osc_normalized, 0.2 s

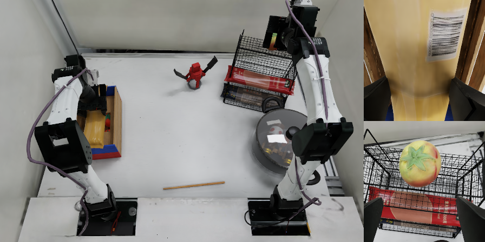R 525 -310 326, 86 -14 -49, -16 -99 0, 87. L 340 374 132, 24 2 -97, 12 -99 1, 65. Camera -155 46 951, 49 -1 -87, 0 -100 1

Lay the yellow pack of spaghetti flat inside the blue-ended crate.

[0.000, 0.000, 0.000, 0.000, 0.000, 0.000, -1.00, 0.000, 0.001, -0.035, 0.000, 0.000, 0.000, 0.46]
